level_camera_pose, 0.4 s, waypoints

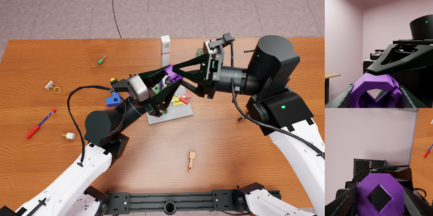R 39 375 237, -97 12 21, 13 99 7, 42. L 25 378 232, 77 -41 49, 53 0 -85, 42. Camera 795, 1 93 38, 100 -1 0
R510594309403512521513599507042 L506594308577459549553500415042

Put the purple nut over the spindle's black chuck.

R510594309403512521513599507000 L506593308576457549554500416073
